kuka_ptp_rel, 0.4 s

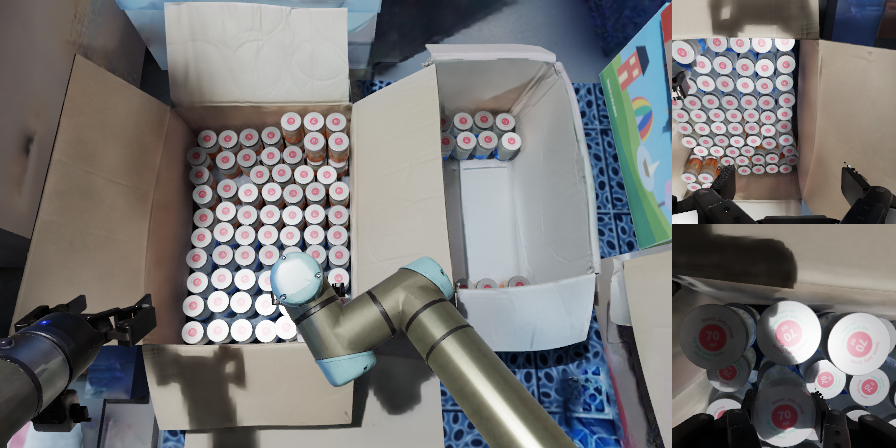R joints 123 -74 100 -118 -91 26, 415 115 144, 3 1 -100, -13 99 0, 47. L joints 73 -127 111 -102 -82 -15, 372 367 441, 48 -1 -88, -1 100 -1, 88. Camera 309 57 1073, 27 1 -96, 2 -100 -1

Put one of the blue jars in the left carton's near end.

R: GRIP(60.6)
